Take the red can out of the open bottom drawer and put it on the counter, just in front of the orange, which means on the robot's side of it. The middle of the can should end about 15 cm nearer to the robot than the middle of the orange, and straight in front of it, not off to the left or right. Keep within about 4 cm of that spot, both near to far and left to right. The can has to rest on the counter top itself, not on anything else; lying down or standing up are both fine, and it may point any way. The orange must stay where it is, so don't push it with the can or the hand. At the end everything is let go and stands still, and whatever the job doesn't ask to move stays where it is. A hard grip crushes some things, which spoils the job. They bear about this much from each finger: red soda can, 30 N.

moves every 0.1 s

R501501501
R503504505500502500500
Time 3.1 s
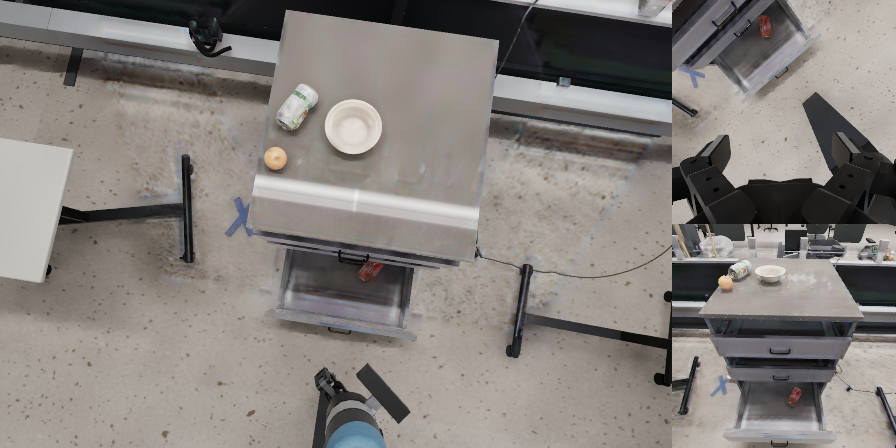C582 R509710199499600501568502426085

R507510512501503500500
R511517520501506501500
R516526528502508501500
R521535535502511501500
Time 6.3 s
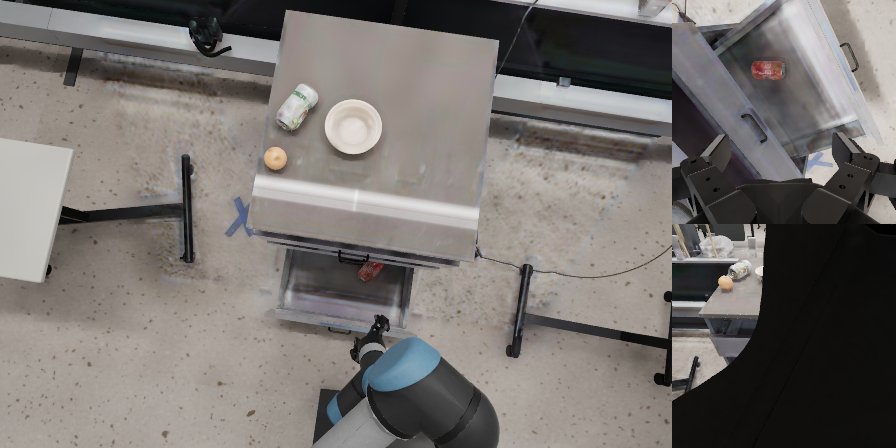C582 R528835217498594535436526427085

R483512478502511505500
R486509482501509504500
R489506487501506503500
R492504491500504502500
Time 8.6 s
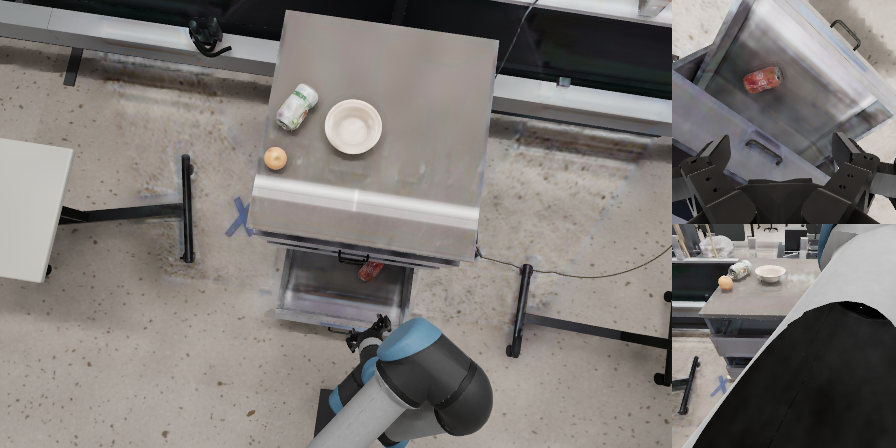C582 R529856221498593537414517453085

R524591546500532513500
R523596548499535514500
R521600548499536514500
R519602548499538515500
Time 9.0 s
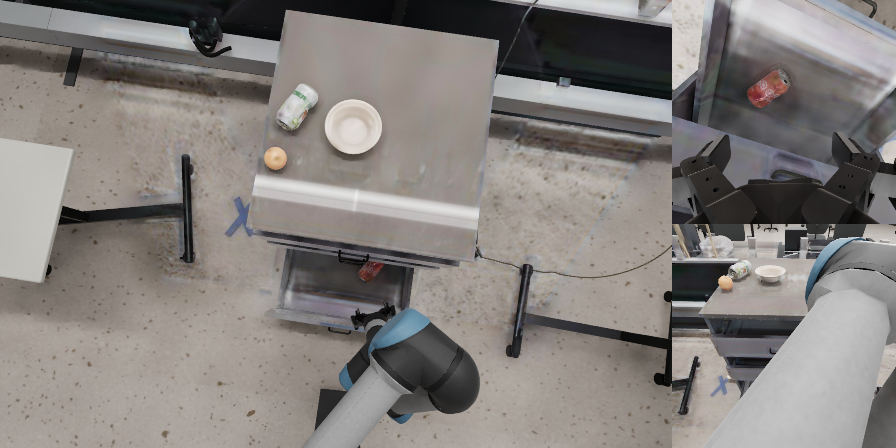C582 R535878232498593537402506479085

R516602547499538515500
R514600545499538515500
R511597542499538515500
R508593539499537515500
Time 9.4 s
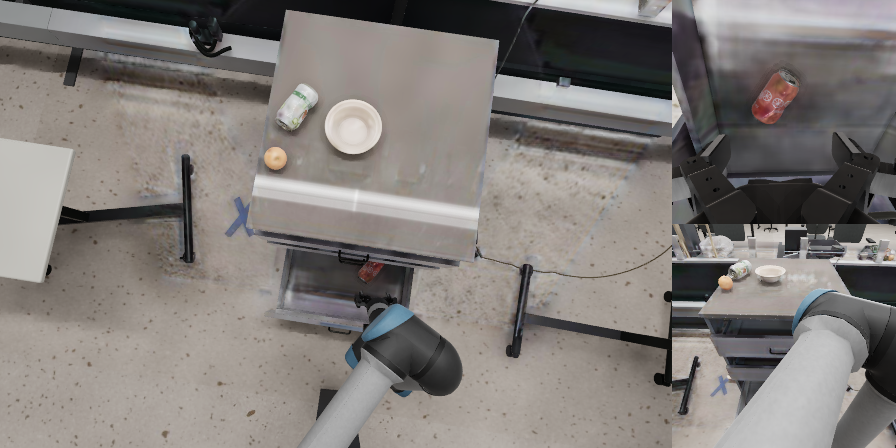C582 R539902242498593537401493511085

R505587536499536515500
R503581532500534514500
R501573528500532513500
R499565524500529511500
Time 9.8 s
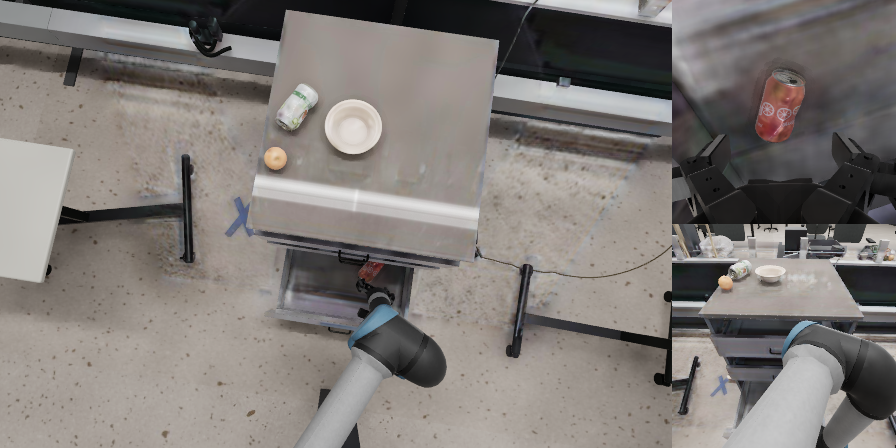C582 R540922250497593537410482539085

R498556520500525510500
R497547517499521509500
R497537513499517507500
R497526509500512505500
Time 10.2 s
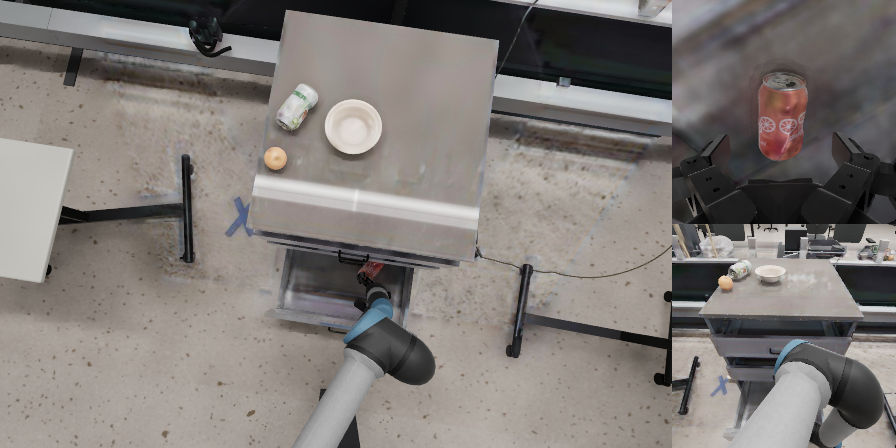C582 R540934254497593537420476555085

R498517506500508503500
R498510504500504502500
R499505502
R499503502
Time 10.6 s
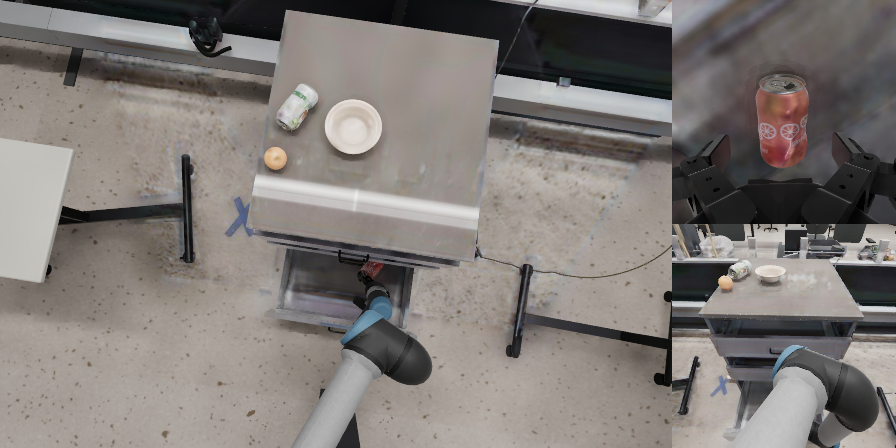C582 R540937255497593537424474559085

R499501501
hold
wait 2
R499506503
R499511505
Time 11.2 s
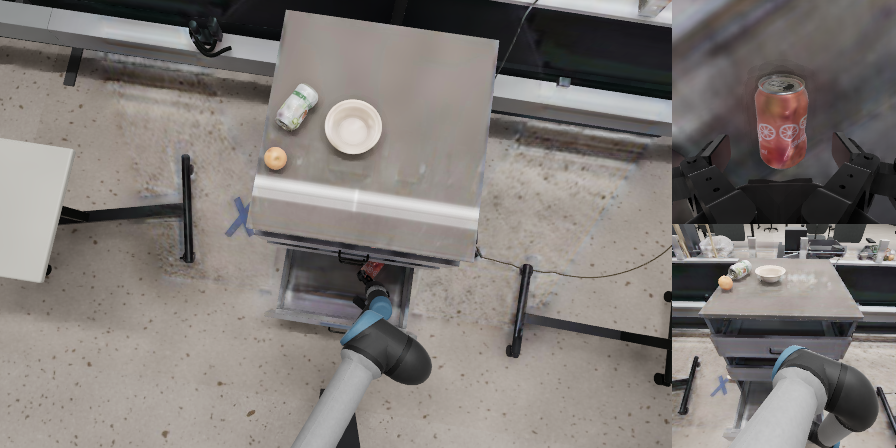C582 R540938255497593537424474559085

R499517507
R499520508
R499522508
R499522508
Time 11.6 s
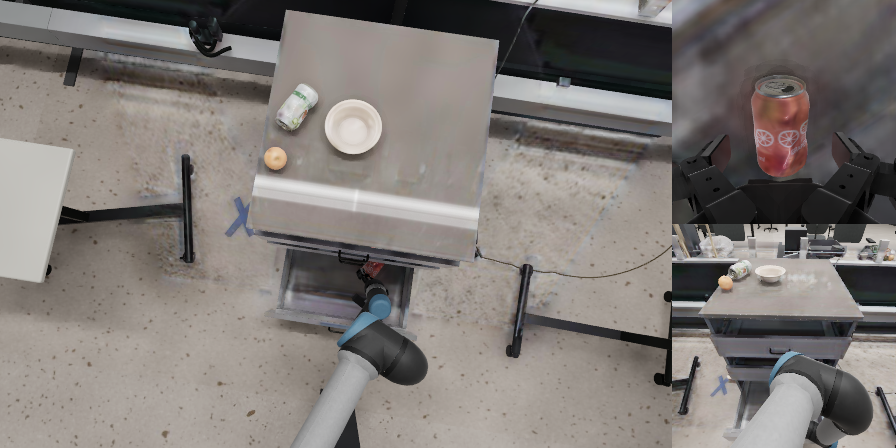C582 R539942257497593537424474559085

R500522508
R500521508
R500520507
R500518507
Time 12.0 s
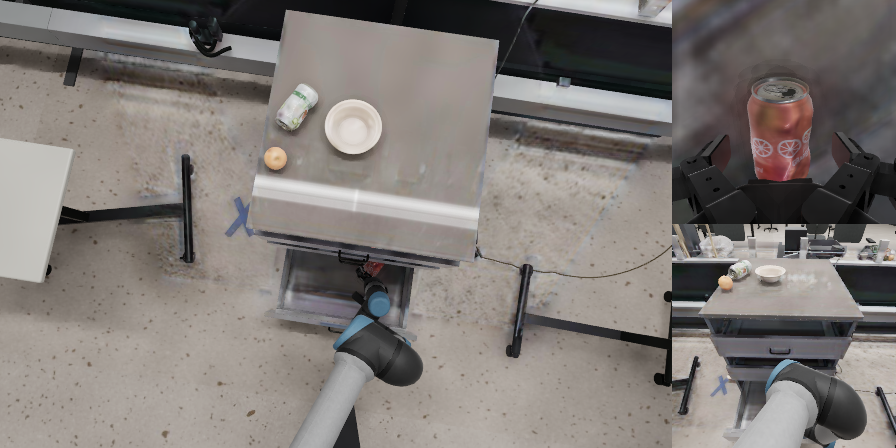C582 R539947259497593537424474559085

R500517506
R500514505
R500513504
R500511504
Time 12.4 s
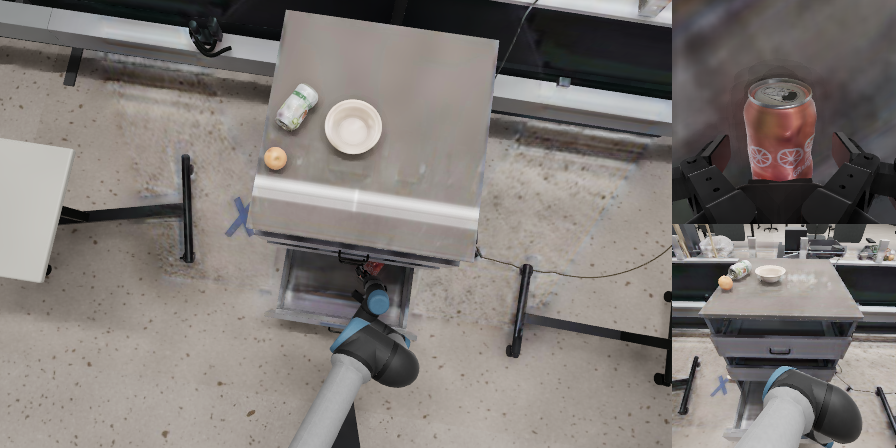C582 R539951261497593537424474559085

R500510504
R501510503
R501509503
R501508503
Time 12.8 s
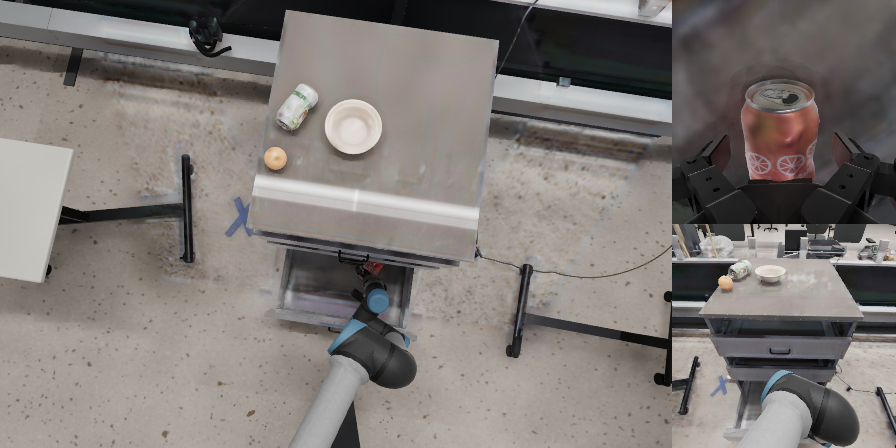C582 R539953262497593537424474559085

R501508503
R501507502
R500506502
R500505502
